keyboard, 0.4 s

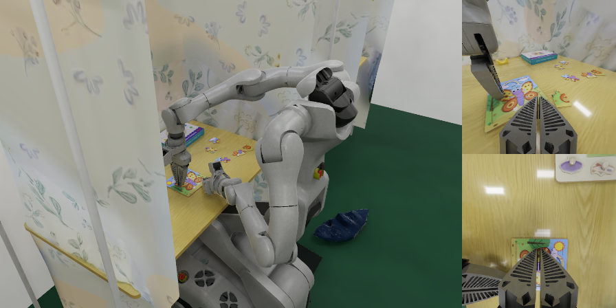R -218 1040 1301, 0 100 0, -80 0 59, 5. L -109 1041 1322, -36 49 79, 91 0 41, 4. Camera 1061, 0 56 83, 100 0 0

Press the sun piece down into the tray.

R> a1 f2
